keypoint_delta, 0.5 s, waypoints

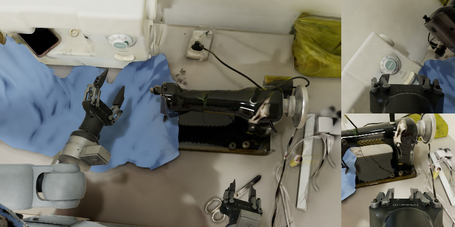R 174 1071 184, 18 69 70, 96 2 -26, 38. L -140 1025 440, 32 20 92, 52 78 -35, 67. Camera 1190, 0 95 32, 100 0 0

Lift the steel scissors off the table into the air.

R448556501569528458534528415 L445491472540543402612606427
